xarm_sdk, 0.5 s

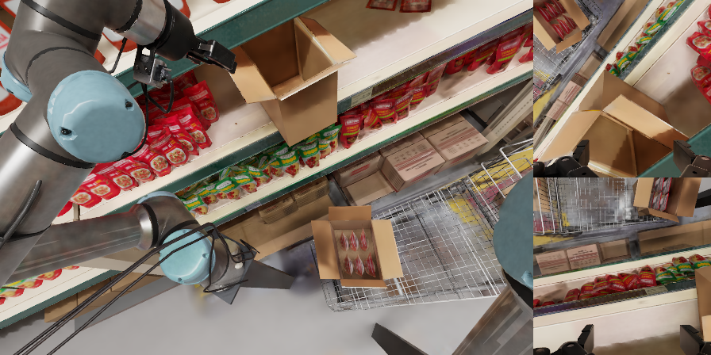R 738 -29 389, 17 22 -96, -65 76 5, 88. L 378 395 421, 46 1 -89, 2 100 2, 87. Camera 79 26 771, 27 37 -89, 45 -86 -23
right.set_servo_cartesian([737.6, -29.1, 389.0, 176.8, 15.7, -140.5])
right.set_gripper_position(849)
left.set_servo_cartesian([378.1, 394.8, 420.8, 178.7, 27.5, 178.2])
left.set_gripper_position(844)

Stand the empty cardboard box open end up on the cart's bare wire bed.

right.set_servo_cartesian([727.7, 160.3, 285.5, 176.8, 12.4, -130.8])
